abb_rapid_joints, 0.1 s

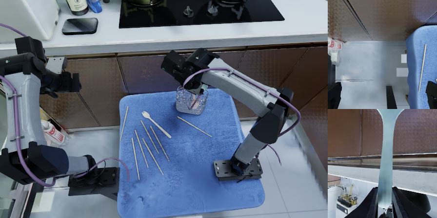R joints 48 94 97 -84 63 -102, 312 -182 325, 71 -54 -45, 59 81 -3, 14. L joints 13 74 90 -79 5 11, 274 357 296, 45 1 -89, 1 -100 -1, 90. Camera -186 10 840, 53 -2 -85, -6 -100 -1
T_ROB_R: MoveAbsJ [48.4,93.9,97.5,-84.5,62.7,-101.9], vmax, fine, tool0;
T_ROB_R: g_MoveTo 13.9;
T_ROB_L: MoveAbsJ [12.5,74.2,89.6,-78.8,5.0,11.0], vmax, fine, tool0;
T_ROB_L: g_MoveTo 89.6;

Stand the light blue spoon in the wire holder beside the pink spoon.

T_ROB_R: MoveAbsJ [48.3,91.6,87.0,-76.0,62.9,-102.4], vmax, fine, tool0;
T_ROB_R: g_MoveTo 0.0;
